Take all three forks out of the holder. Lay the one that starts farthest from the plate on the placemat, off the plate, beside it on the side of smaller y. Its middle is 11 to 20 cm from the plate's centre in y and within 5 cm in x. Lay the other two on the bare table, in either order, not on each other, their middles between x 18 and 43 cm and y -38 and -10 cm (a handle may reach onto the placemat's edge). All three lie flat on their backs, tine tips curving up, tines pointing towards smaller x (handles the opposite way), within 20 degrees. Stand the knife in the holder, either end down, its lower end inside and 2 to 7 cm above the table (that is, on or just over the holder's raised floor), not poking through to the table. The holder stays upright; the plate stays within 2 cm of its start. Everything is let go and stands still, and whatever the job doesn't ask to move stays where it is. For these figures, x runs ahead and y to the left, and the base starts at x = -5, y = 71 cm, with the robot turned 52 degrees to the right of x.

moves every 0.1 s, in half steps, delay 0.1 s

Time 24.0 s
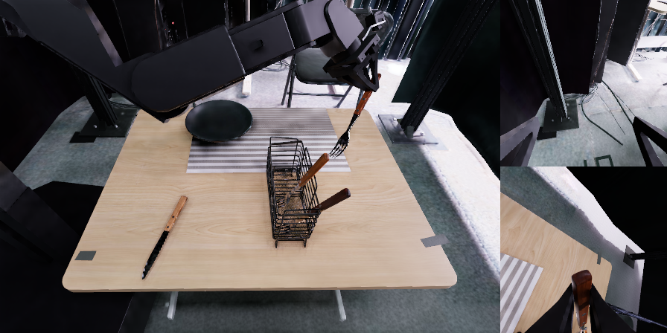C548 R563576373570569480538440430014e463553341 L296588495513535593599498487099e270600380

R496578497472472518490
R493578493472474518490
R489580489472474518490
R488582485472474518490
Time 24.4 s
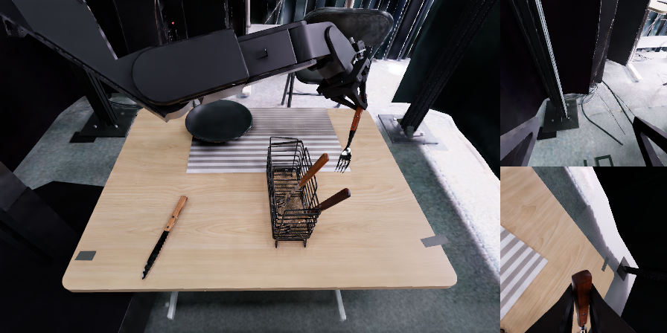C548 R562590375566573484558436449014e464550341 L296588495513535593599498487099e270600380

R488584481472474518490
R489560479477484511490
R489556475477486509490
R488566483477480511490
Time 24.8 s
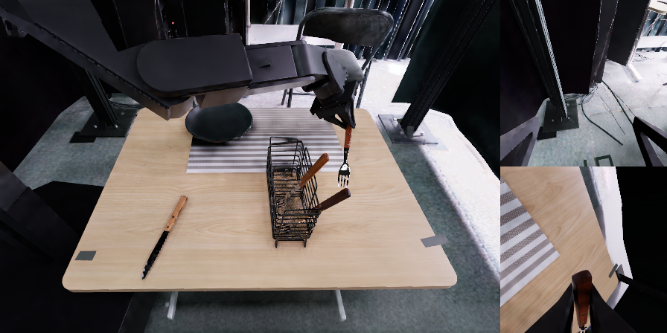C548 R560602375563577485569437466014e466548342 L296588495513535593599498487099e270600380

R487566477477484513490
R487566477481486512490
R491562489483484508490
R488562487483484508490
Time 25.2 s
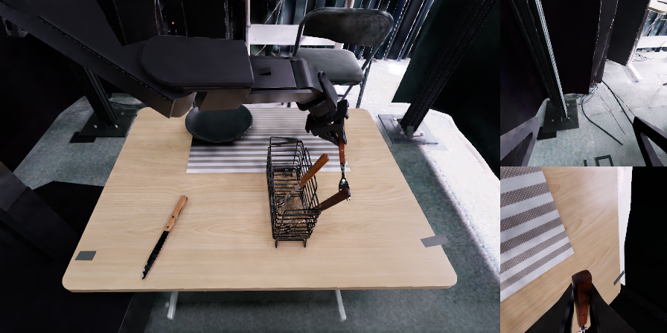C548 R558615373559579484577439483014e467547345 L296588495513535593599498487099e270600380

R488548485487490508490
R492540483489494505490
R495538491493496505490
R493538493495498505490
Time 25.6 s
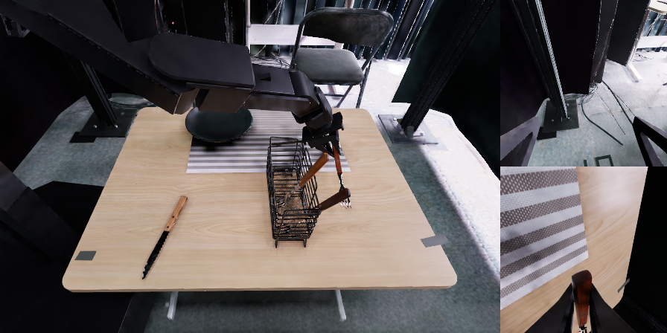C548 R556623372557580483580441491014e468547349 L296588495513535593599498487099e270600380

R495532491494498503490
R493528489492498503490
R493524491494498503490
R495522493
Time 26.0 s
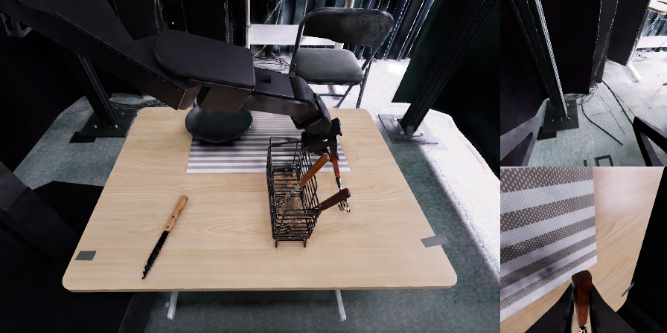C548 R556626372556581483581442492014e468548353 L296588495513535593599498487099e270600380

R495522491494498501490
R495524493494498503490
R493522495494498503490
R493516493
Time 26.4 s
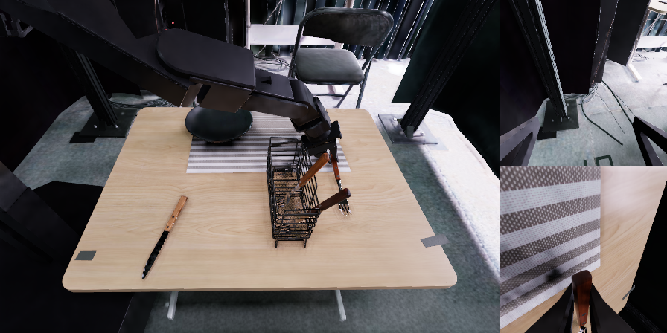C548 R556628372556581483581442494014e469548355 L296588495513535593599498487099e270600380

R493510493
R493510495
R494510497
R496508497
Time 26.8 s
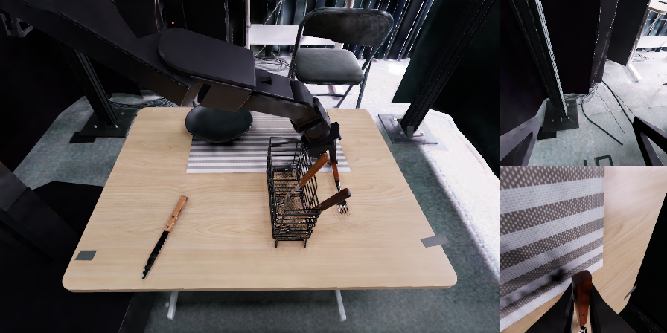C548 R556629371556581482581442494014e469548355 L296588495513535593599498487099e270600380

R496506498
R498504498
R500502498
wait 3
R500500500500498500518
R500500500500498500518
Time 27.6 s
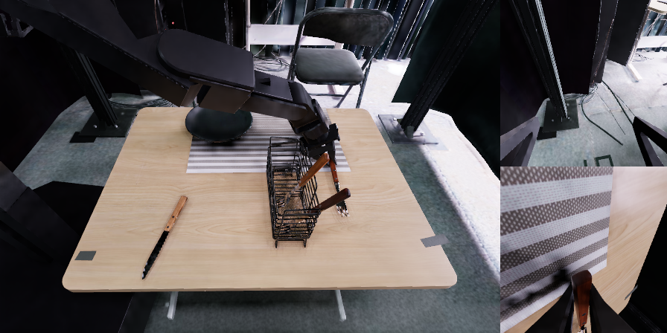C548 R556630371556581482582442495015e469549356 L296588495513535593599498487099e270600380

R500500500500500500516
hold
hold
hold
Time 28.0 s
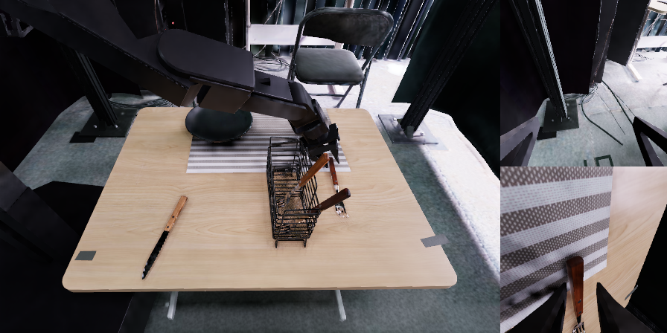C548 R556630371556581482582442495030e468549354 L296588495513535593599498487099e270600380

hold
R494464503504504498500
R487426510506508497500
R500390534517508488500
R514374565530516482500
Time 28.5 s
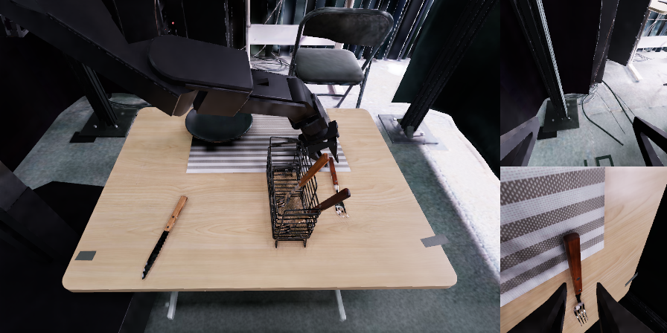C548 R553622368554581477581443490030e467548348 L295588495513535593599498487099e270600380

R516380563532520480500
R514394551532522482500
R504412532530524484500
R498418518530526484500
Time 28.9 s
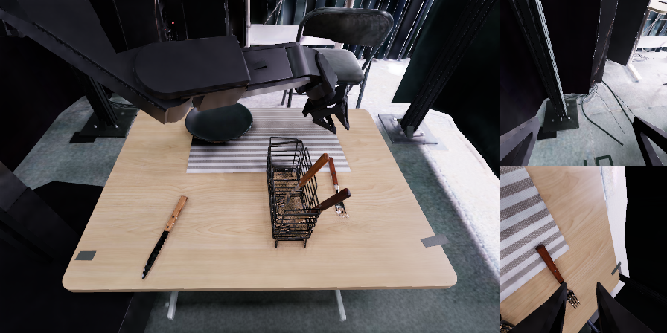C548 R556599376560577481569437463030e464550340 L296588495513535593599498487099e270600380

R486428504530526484500
R477434491528526484500
R465446474528524484500
R460452467528522484500
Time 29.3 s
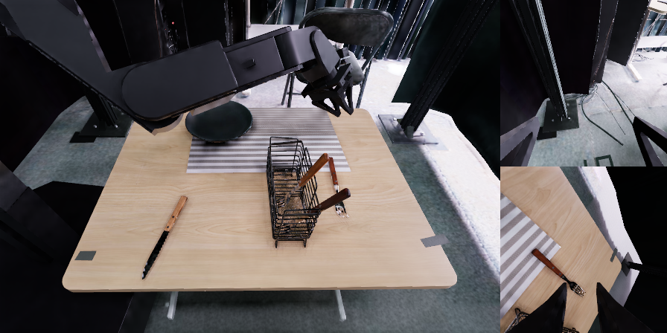C548 R552588373564575481553440440030e458557336 L296588495513535593599498487099e270600380

R471466475519514490500
R471466475519514490500
R463462464523520487500
R466466466519516488500
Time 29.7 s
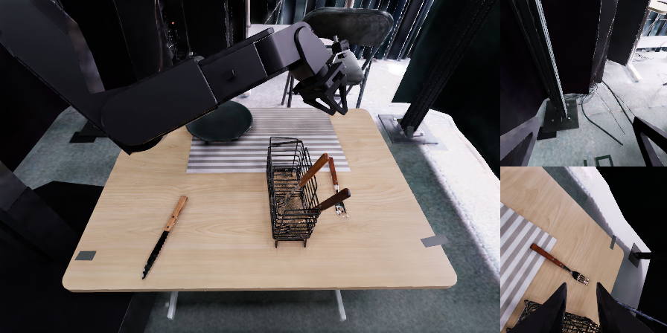C548 R545582366566573482540445426030e450564331 L296588495513535593599498487099e270600380

R463476462519518490500e458526473
R462466454522522485500e457526475
R470468465517514488500
R468480466517518488500
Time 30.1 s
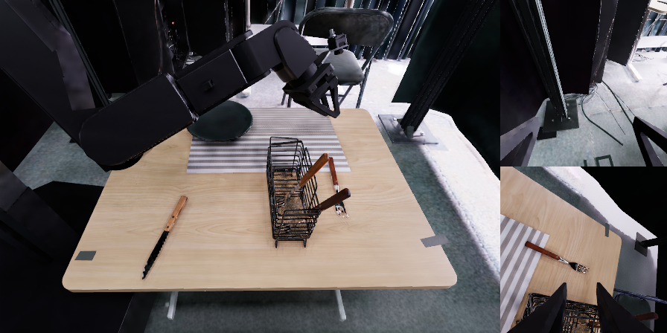C548 R538579358568571482527453416030e441570327 L296588495513535593599498487099e270600380

R465478458522524485500
R460484452528528482500
R464496454528530484500
R472502467530528484500
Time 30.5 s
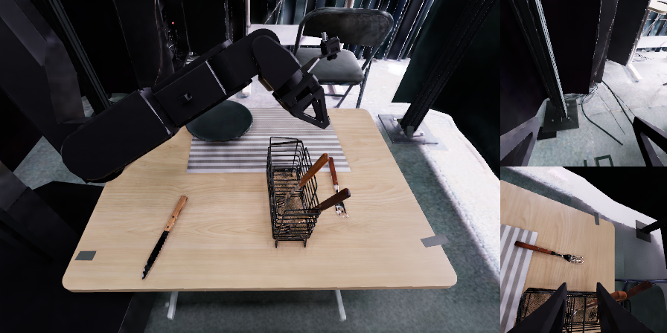C548 R531579347570568478506463407030e433576326 L296588495513535593599498487099e270600380

R476506471530528482500
R484504484519518490500
R486508486517516492500e480522517
R490502483519518488500e480520517
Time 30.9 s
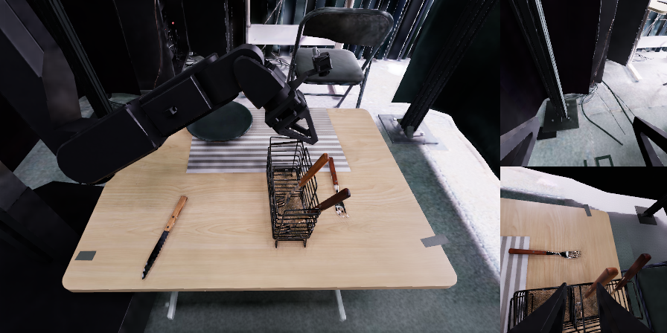C548 R528581342571566475489475404030e426583330 L296588495513535593599498487099e270600380

R486506484519516488500
R489510491515510494500
R491504495513510494500
R495496495513510492500
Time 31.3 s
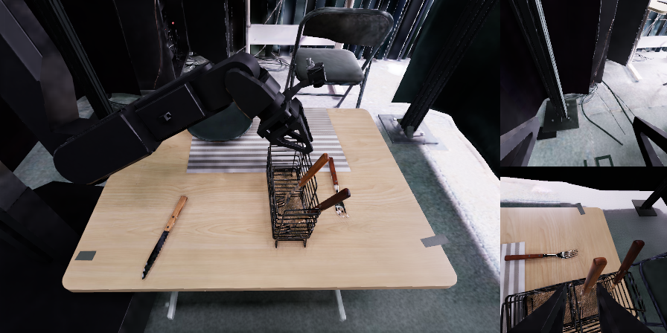C548 R526583339572564474481482403030e423585331 L296588495513535593599498487099e270600380

R493500495513510492500
R491504491513510494500
R491504491513510494500
R493502493513510492500
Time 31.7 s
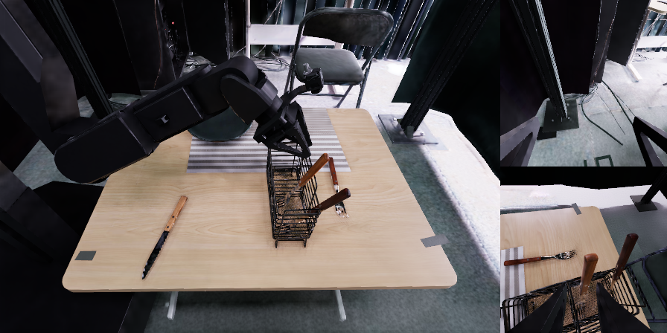C548 R525584336572564473475488404030e422587333 L296588495513535593599498487099e270600380

R496500498511508493500
R496498502508506497500
R498496504506502497500
R501494506505502495500
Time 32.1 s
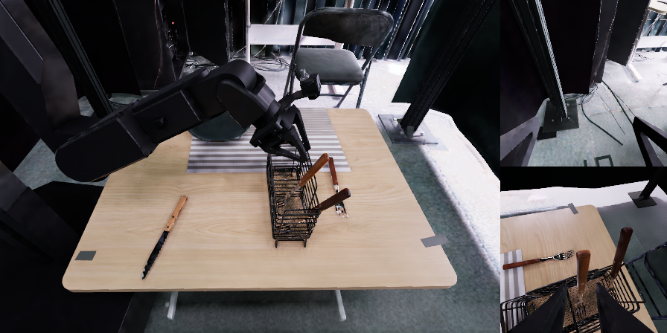C548 R524584335572563472471491405030e420588335 L296588495513535593599498487099e270600380

R500494504506502497500
R499496506506500497500
R500496504
hold
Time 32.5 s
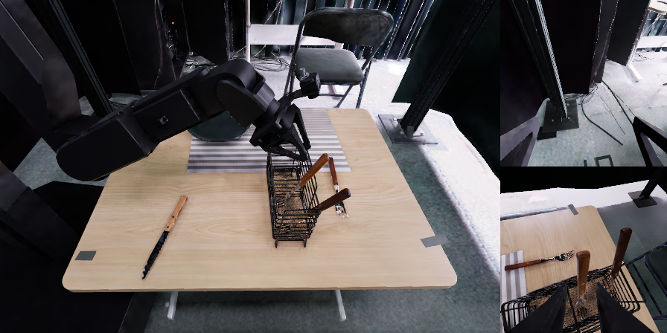C548 R524583335573562473470493405030e420588335 L296588495513535593599498487099e270600380

hold
hold
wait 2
R512512497502502500507
R521520493502502500507
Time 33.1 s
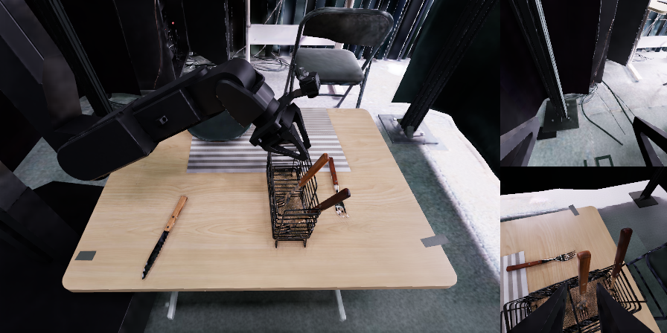C548 R524583336574561473470495405032e420588336 L296588495513535593599498487099e270600380

R523528491
R521534487
R521524489
R519516494
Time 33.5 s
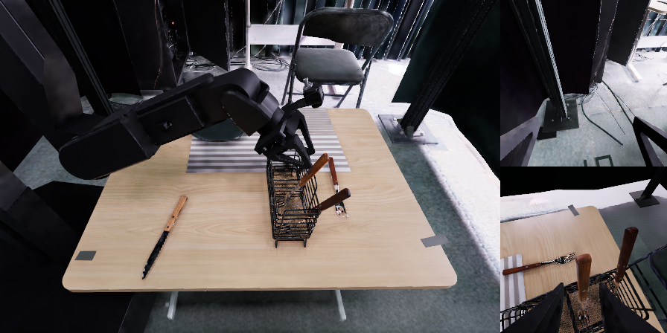C548 R527588334574562473470495405036e421589336 L296588495513535593599498487099e270600380

R517516494502502502500
R517516494
R517518494
R515514494
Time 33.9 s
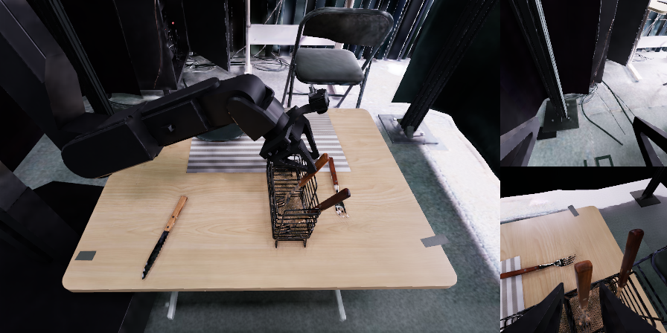C548 R529590333574562474469496405036e422588337 L296588495513535593599498487099e270600380

R512512497
R508508497
R508504499
R508504499
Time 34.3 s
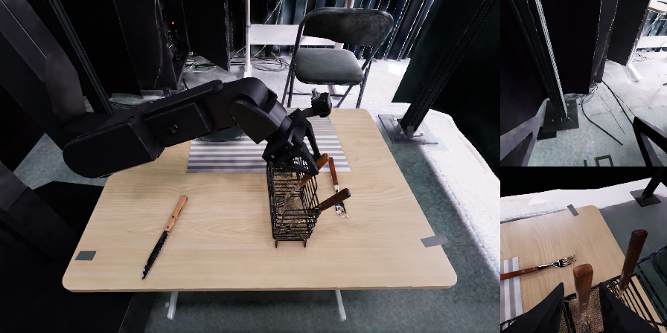C548 R530590333574562474469496405036e423588337 L296588495513535593599498487099e270600380

R508504499
R506504497
R504504498
R502504498
hold
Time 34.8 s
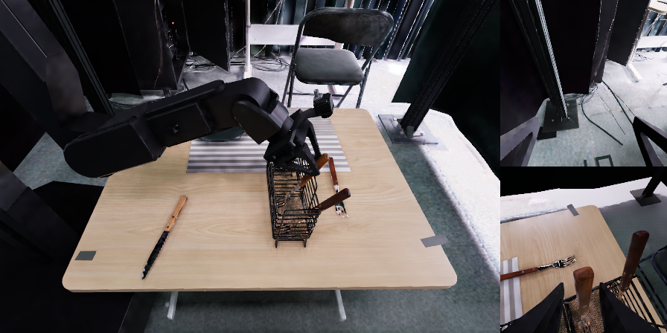C548 R530591333573563473469496405036e423588337 L296588495513535593599498487099e270600380

hold
hold
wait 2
R500500500500500500464
R500500500500500500464
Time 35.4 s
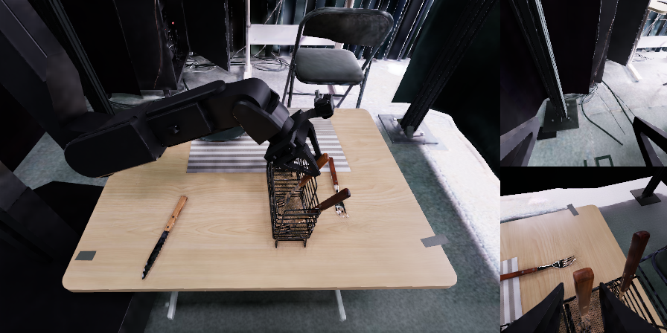C548 R531591333573563473469496405023e423588337 L296588495513535593599498487099e270600380

R500500500500500500477
R500500500500500500486
R500500500500500500486
R500500500500500500486
R511474495
R521446491
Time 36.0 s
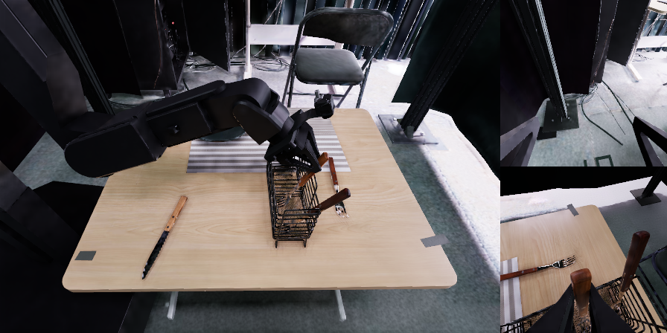C548 R531591333572564474469497405014e425586336 L296588495513535593599498487099e270600380

R529416492494496501490
R528406497490490503490
R526394499484486504490
R527384505483482506490
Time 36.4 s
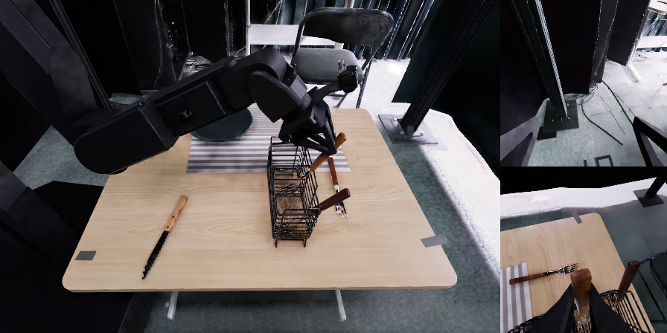C548 R536576334570567476475493404014e435579333 L296588495513535593599498487099e270600380

R537392520477476509490
R543404525473474511490
R547450535474472517490
R550484534474472519490e551418474
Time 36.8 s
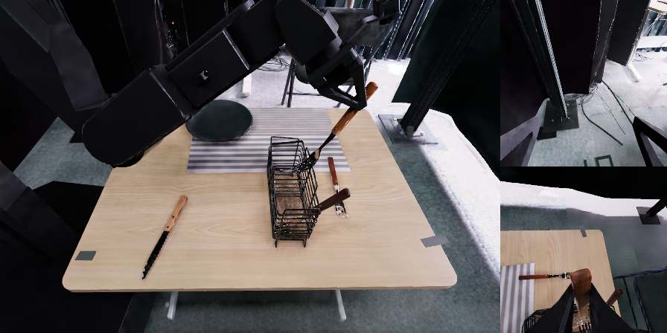C548 R544556340570568481494478403014e446565327 L296588495513535593599498487099e270600380

R549518534472474521490e544424479
R550530534466472522490
R543542539473472523490
R538546534472474521490
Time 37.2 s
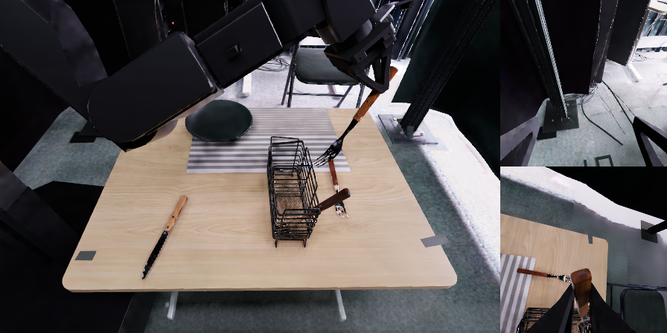C548 R554558349565574484518465408014e455552326 L296588495513535593599498487099e270600380

R526560533470472522490
R518568530471472524490
R507576525470474522490
R501578522472476520490
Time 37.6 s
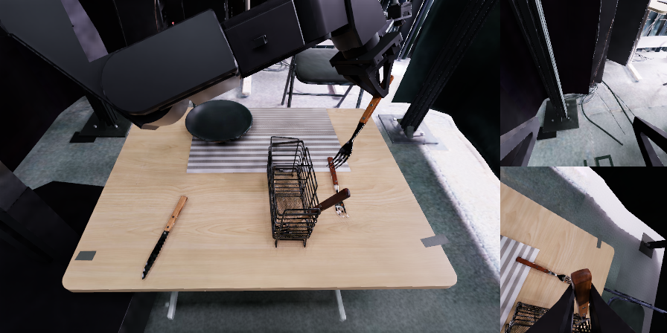C548 R559568358558580485541455421014e461544329 L296588495513535593599498487099e270600380

R495558511480484515490e513474505
R493558509480484515490e513474506
R494564513474478515490
R491558511480482515490
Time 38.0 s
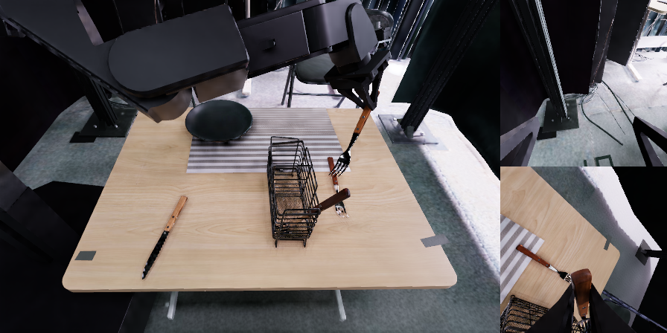C548 R558578362554583483554451432014e464540331 L296588495513535593599498487099e270600380

R489562507482484514490
R486568516482480514490
R488558516483482512490
R486558514483482512490
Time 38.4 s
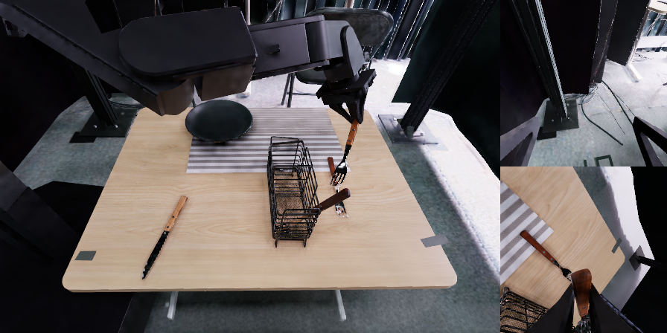C548 R556590365548585480568449447014e467538335 L296588495513535593599498487099e270600380

R482566514482480514490
R481564512484482514490
R480564504481484512490
R480568502479480513490
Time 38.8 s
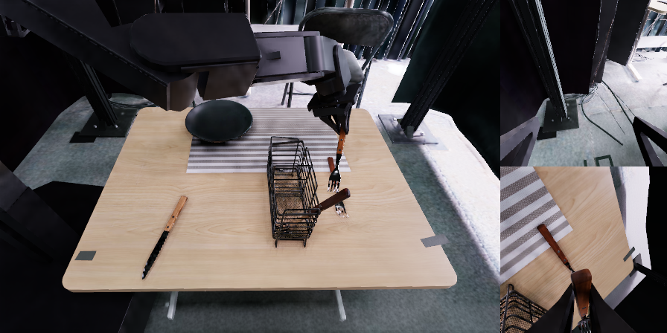C548 R553601368543587478579451462014e469538339 L296588495513535593599498487099e270600380

R477568507481480512490
R478568499481484512490
R476572499483482512490
R473572497483484512490
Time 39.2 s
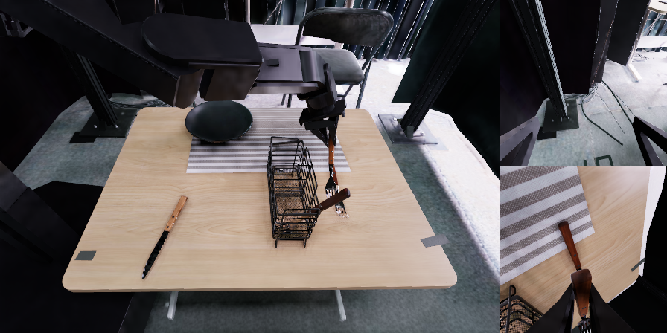C548 R549614371540588476587455478014e470539345 L296588495513535593599498487099e270600380

R477558495487490510490
R483550496491494505490
R483550494493496505490
R481552492493496507490
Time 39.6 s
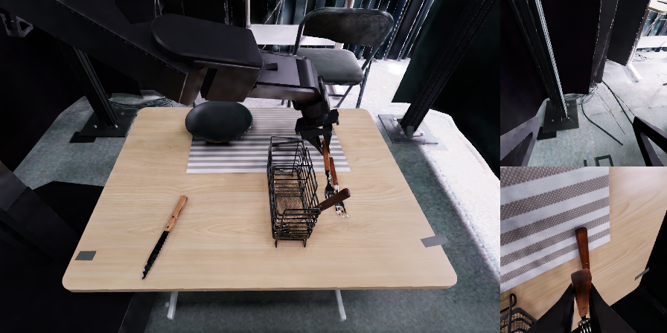C548 R548620371539588473589456486014e471541349 L296588495513535593599498487099e270600380

R483544492493496505490
R487534494494498503490
R487532495494496503490
R488532497497498504490
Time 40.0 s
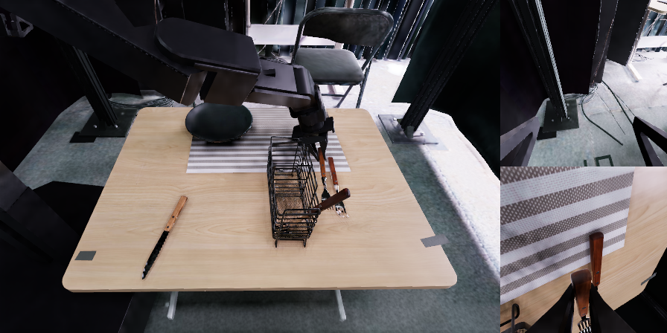C548 R547625371538588472590457489014e470543352 L296588495513535593599498487099e270600380

R486532498497498504490
R487530495494498503490
R487528494494496503490
R488522497
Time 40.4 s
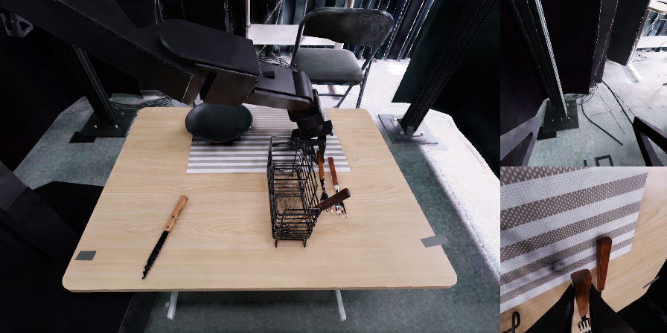C548 R546628371538588472590458489014e470544354 L296588495513535593599498487099e270600380

R489516495
R492514497
R492514497
R492514497
R492514499
R492512501
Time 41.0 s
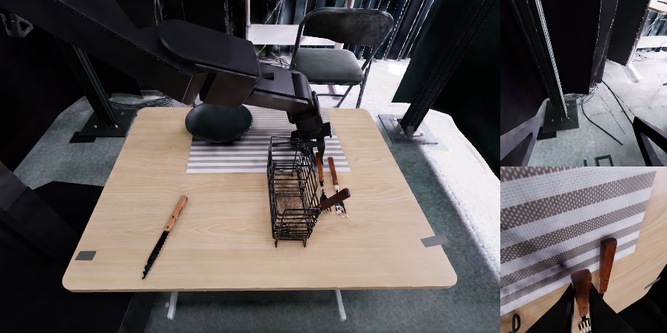C548 R545629370538588471590458491014e470545354 L296588495513535593599498487099e270600380

R496508500
hold
hold
hold
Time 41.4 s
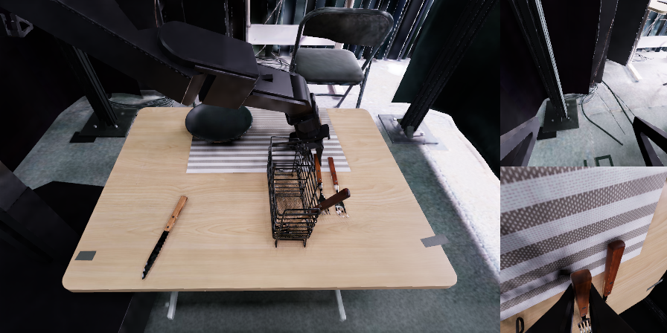C548 R545630370537588471591459491014e470545355 L296588495513535593599498487099e270600380

hold
R500500500500500500518
R500500500500500500518
R500500500500500500517
hold
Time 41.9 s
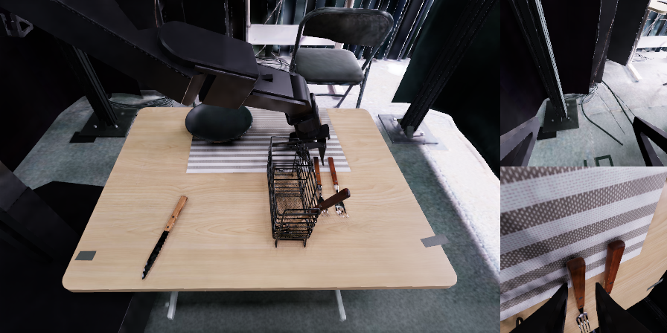C548 R545630370537588471591459491030e470545354 L296588495513535593599498487099e270600380

hold
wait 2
R493462505504504498500
R487422510505508495500
R494394517512510482500
